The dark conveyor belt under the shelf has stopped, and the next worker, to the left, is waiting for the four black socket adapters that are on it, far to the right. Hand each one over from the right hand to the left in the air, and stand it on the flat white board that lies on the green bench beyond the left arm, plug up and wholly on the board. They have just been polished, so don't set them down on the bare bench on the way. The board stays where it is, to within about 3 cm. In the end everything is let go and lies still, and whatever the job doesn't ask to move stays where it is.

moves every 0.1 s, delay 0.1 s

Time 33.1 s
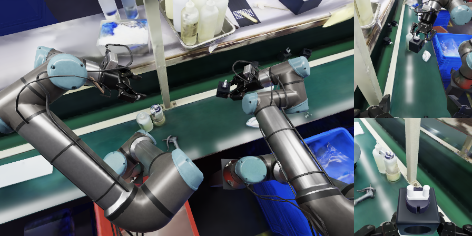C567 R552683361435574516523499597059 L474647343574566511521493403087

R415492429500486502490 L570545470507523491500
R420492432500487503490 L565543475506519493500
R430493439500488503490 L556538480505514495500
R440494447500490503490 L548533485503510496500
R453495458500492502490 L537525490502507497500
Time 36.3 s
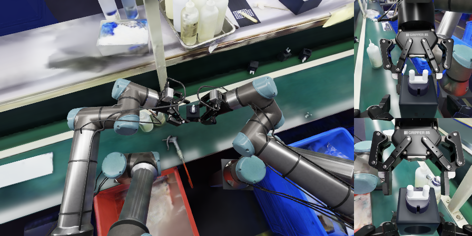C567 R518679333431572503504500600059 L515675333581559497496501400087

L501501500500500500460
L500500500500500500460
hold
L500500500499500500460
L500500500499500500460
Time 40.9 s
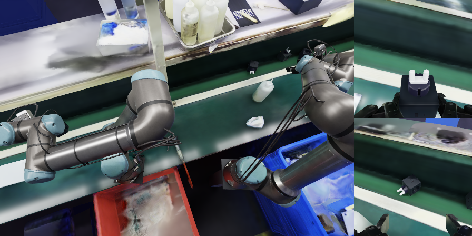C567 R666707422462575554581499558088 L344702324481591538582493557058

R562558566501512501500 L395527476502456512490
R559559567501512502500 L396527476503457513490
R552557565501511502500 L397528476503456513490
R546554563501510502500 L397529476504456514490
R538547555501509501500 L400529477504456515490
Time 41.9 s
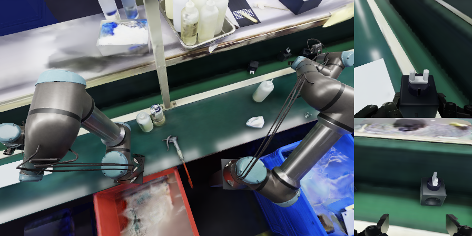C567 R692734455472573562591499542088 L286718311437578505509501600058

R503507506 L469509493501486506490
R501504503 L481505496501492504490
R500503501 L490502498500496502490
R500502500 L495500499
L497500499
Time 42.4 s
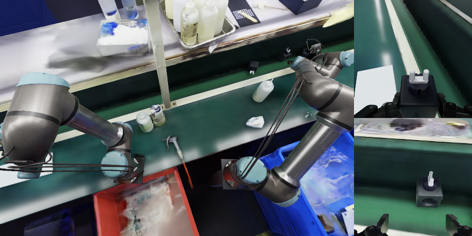C567 R693735457472573563591500541088 L278721309433574499498500600058

hold
hold
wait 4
R502502503 L498501496500499501490
R503504505 L494502491500497502490
R508510512500502500500 L486506479500495504490
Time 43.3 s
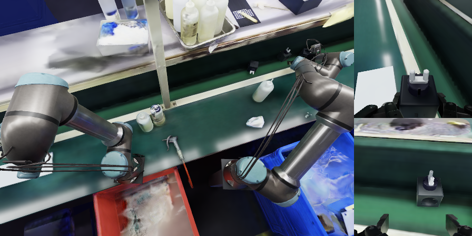C567 R693736457472573563591500541088 L278721309432574498497500600058

R512516519 L479509469499492505490
R512522527501503501500 L470513457499490507490
R510526534501503500500 L464517448498488509490
R504526537 L461520444498487510490
R498524538 L461522444498487510490
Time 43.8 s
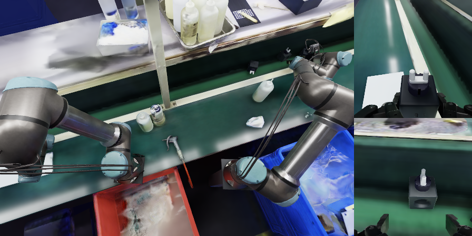C567 R696741464473572564592500539088 L270724297428569491488501599058

R494521535 L463524447499488509490
R491518532 L466525451499490509490
R491515527 L470526457499492508490
R491512523 L474526462500493507490
R493510518 L479526470500494505490
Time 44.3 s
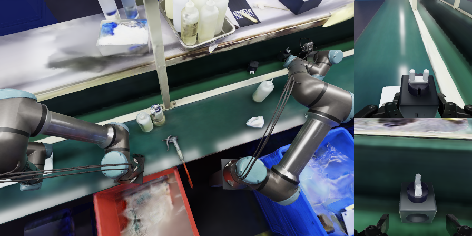C567 R694747473473572564592500538088 L259731283423562482477501597058

R494509515 L483526476500496504490
R496506510 L488525482500497502490
R498504506 L491523487
R499501504500500500460 L494519491
R500499502500500500460 L496515495
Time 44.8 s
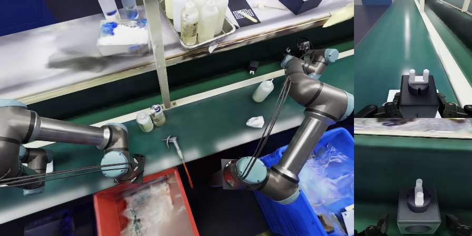C567 R692749476474572564592500538088 L255739277422559479474500596058

R500499501500500500460 L498510497
L499506499
R500500500500500500460 L499503499
R500500500500500500460
R500500500500500500460
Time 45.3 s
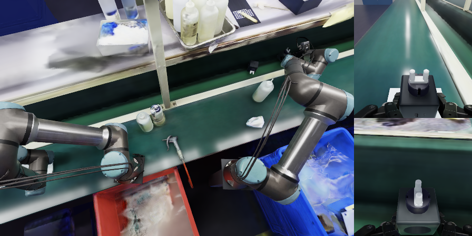C567 R692749477473572564592500538059 L254741276422559479473500596058

R500500500500500500460
R500500500500500500460
hold
L500501500
L501502500
L501503500
L500504500
L500504500
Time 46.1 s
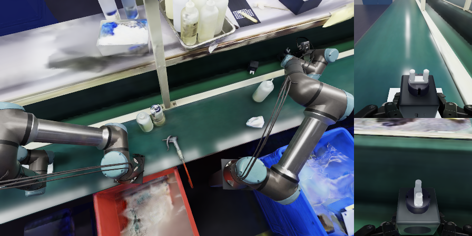C567 R692749477473572564592500538059 L254741276422559479473500596058

L500504501
L500504501
L500504500
L500504500
L500504500
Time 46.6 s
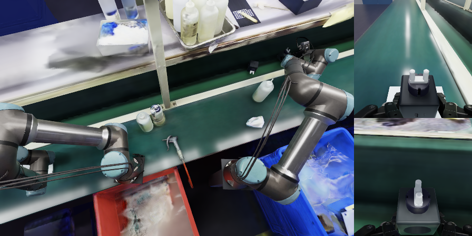C567 R692749477473572564592500538059 L254743276422559479473500596058

L500503500
L500503500
L500503500
L500504500
L500504500
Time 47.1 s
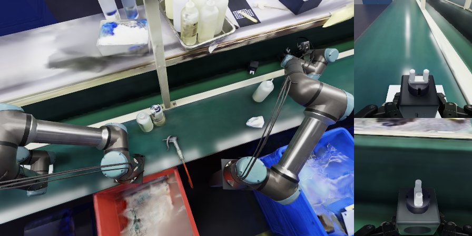C567 R692749477473572564592500538059 L254744276422559479473500596058

L500504501
L500504501
L500504500
L500500500
hold
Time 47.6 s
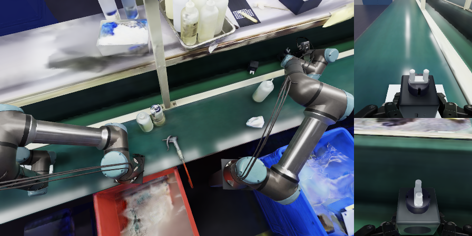C567 R692749477473572564592500538059 L254744276422559479473500596058

L501499500
L502498500
L502498500
L501497500
L501497500
L501497500
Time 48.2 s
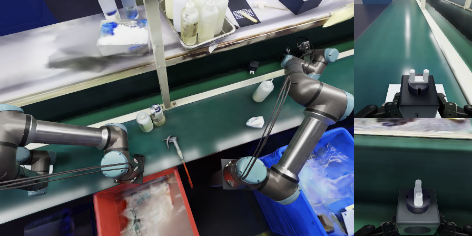C567 R692749477473572564592500538059 L254744276422559479473500596058

L500497500
L500498500
hold
hold
hold
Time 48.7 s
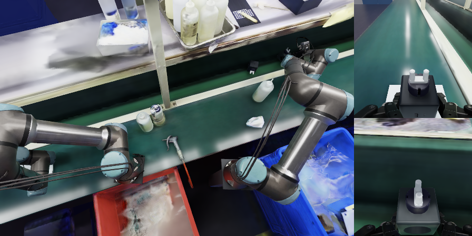C567 R692749477473572564592500538059 L254744276422559479473500596058

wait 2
R501496499 L501500500500500500530
R501493497 L501500500500500500530
R500485491 L502494501500500500530
R500478485 L503488501500500500530
R495468475501498500490 L508474503500500500529
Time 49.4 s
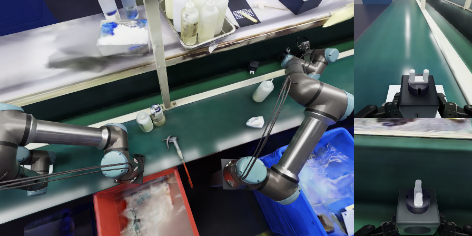C567 R692748476473572564592500538059 L255743276422559479473500596074

R489462467502497500490 L512463504500501500513
R480455458502495500490 L524448510499505497500
R472449451503494500490 L534437516498509494500
R464443446503493500490 L549432525496517489500
R457440443503492501490 L561430532495523486500
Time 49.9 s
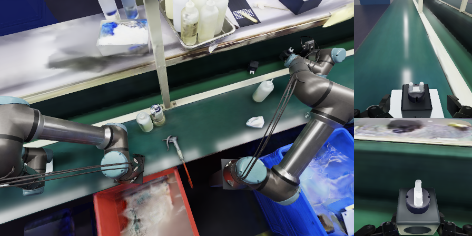C567 R687736464471571564591500542059 L261729278423561482478502598088

R452439441503491501490 L572433538494530484500
R448439440503491500490 L579437542494534482500
R444440440503490500490 L584441545494538483500
R441442440503490500490 L586445547495540483500
R437445441503490500490 L588449548495541485500
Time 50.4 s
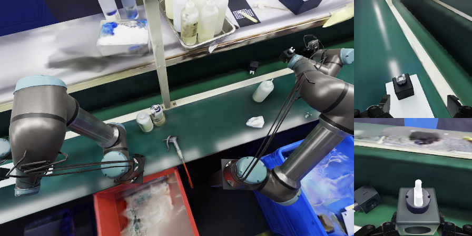C567 R672718447464569563586499550059 L282709290432574501512509599088

R435447442503490500490 L588452548496542486500
R431451443502489500490 L589457548497542487500
R428455443501489500490 L590460548497542488500
R425460444501488499490 L591464547498543488500
R422464445500488499490 L593468547498543488500
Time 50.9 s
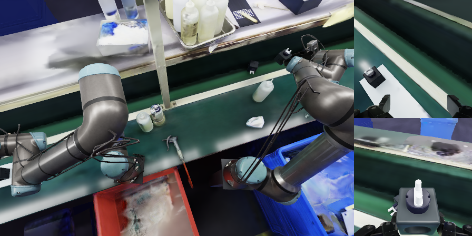C567 R652703430458568560580498560059 L309696304450583524554508583088

R420469446500488499490 L596472545498543488500
R418472447499488499490 L598476544498544487500
R416476447499488499490 L601478541498544487500
R415480447498487499490 L603480539499544487500
R415483447498487498490 L606480536500544487500
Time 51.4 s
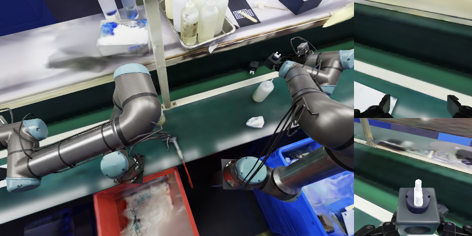C567 R628694414451569554572497569059 L337688317476589539586501551088

R415485447498487498490 L607480534500544487500
R415487447498486498490 L608478531501544487500
R415488446498486498490 L609477529502545487500
R416489445499486499490 L610475526504545488500
R417489444499486499490 L610474525505545488500
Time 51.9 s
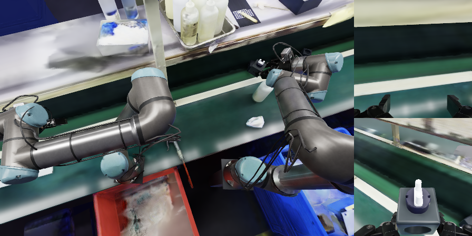C567 R602690399445571545561498579059 L369682327508590543599488507088

R418489442499486499490 L609472523506545488500
R419489441499486499490 L608471522506544489500
R419490440499485499490 L606470521506544489500
R420490439499485499490 L605470520506544489500
R421491439499484499490 L604470518507544488500
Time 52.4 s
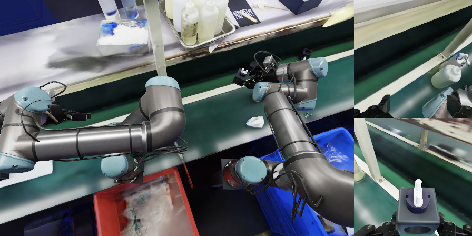C567 R578687382440572535549498587059 L402674335538585538589477461088

R421491438500484499490 L604470516507544488500
R422491437500484500490 L606472512509544488500
R422491437500483500490 L607474509510544488500
R423491436499483500490 L610477504512542489500
R423491436499482500490 L611480500513541489500
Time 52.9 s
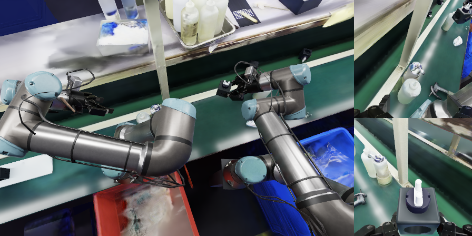C567 R554684364435572524533498594059 L433666340561576522560474424088

R425491436499482500490 L612484496514539490500
R426491436499482501490 L613487492516537490500
R432492440499483501490 L613491489517534490500
R438493444499484501490 L612494487518532490500
R447493452499487501490 L606497486517528490500
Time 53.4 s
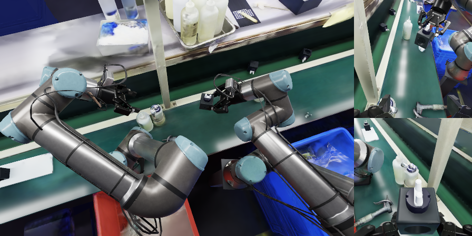C567 R531681345432572511515499599059 L467662339574567506523484404088

R455494458499489501490 L600500485516525491500
R465495467499491500490 L586503486513520492500
R474496475500493500490 L575506488511516494500
R483498483500495500490 L557507490508511495500
R490499490 L542507493505508497500
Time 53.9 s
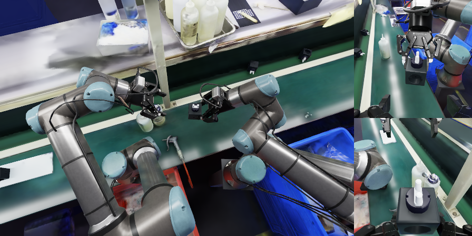C567 R520679334431572504505500600059 L494663335579561499500497400088

R495499494 L527505495503505498500
R498500497 L516504497501503499500
L508502499
L504501500
hold
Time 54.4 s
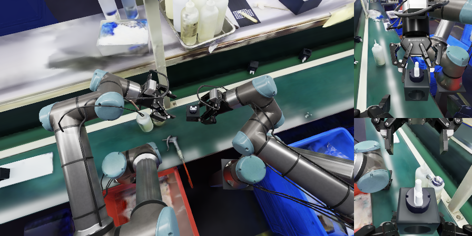C567 R518679333431572503504500600059 L500664334580560497496500400088

hold
hold
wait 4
L503503499
L507506499
L516512498
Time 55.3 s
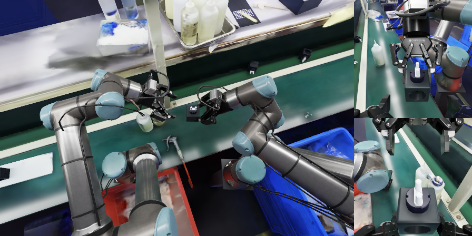C567 R519679333431572503504500600059 L501665334580559496496499400088

L524517497
L528521497
L531522497
L529521497
L527519497
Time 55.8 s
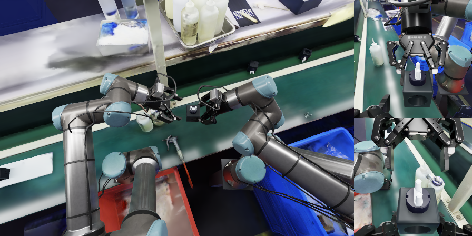C567 R519679333431572503504500600059 L508670334580559497496500400088

L523516498
L519513498
L515510499
L512508499
L508505499
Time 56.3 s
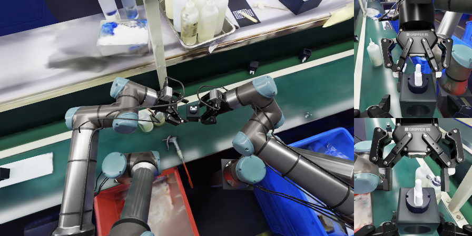C567 R519679333431572503504500600059 L514674333580559497496500400088

L504503500
L502502500500499500460
L500501500500499500460
L500500500500499500460
hold
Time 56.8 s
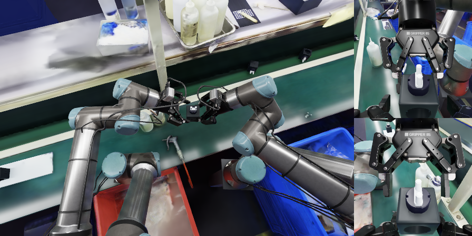C567 R519679333431572503504500600059 L515675333580559497497499400079

L500499500501500500460
L500499500501500500460
L500500500501500500460
L500500500500500500460
L500500500500500500460
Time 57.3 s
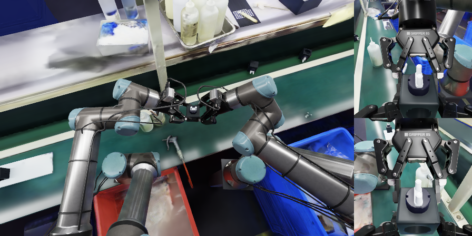C567 R519679333431572502504500600059 L515675333580559498497500400058

hold
hold
R500500501500500500530
R500500500500500500530
R504495500500500500530
R509491500500500500530
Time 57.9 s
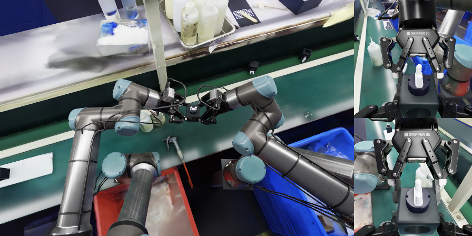C567 R519679333431572502504500600059 L515675333580559498497500400058

R521481502500501500529 L497499500
R533473503500502500514 L495497500
R551469513500507499500 L486495502499499500490
R567468521499512498500 L479493504498497501490
R579473532499518497500 L464492507495494503490
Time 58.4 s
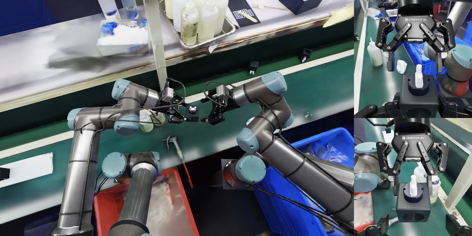C567 R530672336432573506509500600088 L512675333580559497498499400058

R588477540499522497500 L451492509492491504490
R592484546499524497500 L431492512488486506490
R594489550499526497500 L416492514485481508490
R595494553499527498500 L404494514483477509490
R596498555499528499500 L397495514482474509490
